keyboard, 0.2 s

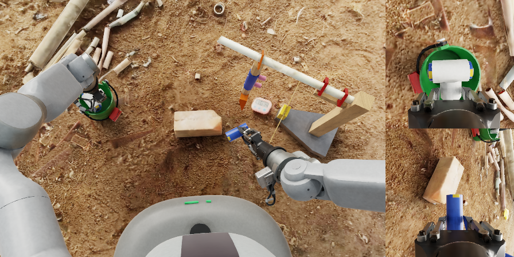R 154 1019 259, -37 72 59, -41 -69 59, 33. L -341 1145 433, -4 99 14, -62 -14 77, 40. Camera 1255, 0 97 26, 100 0 0

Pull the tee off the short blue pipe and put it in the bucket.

R> x33 L> a2 f23 x40
